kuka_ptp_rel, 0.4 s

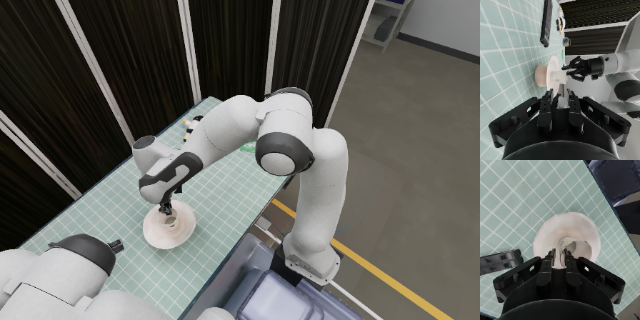R joints 15 12 12 -128 10 135 104, 454 10 127, -15 11 -98, -75 63 18, 20. L joints 11 30 13 -118 -58 81 21, 460 220 150, -17 -95 -25, -4 -24 97, 30. Camera -57 167 1049, 40 -45 -80, -75 -67 0

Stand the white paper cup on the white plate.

R: PTP_REL {A1 -0.35, A2 -1.03, A3 0.03, A4 0.70, A5 0.34, A6 -1.88, A7 -0.29}
R: GRIP(24.1)
L: GRIP(29.7)
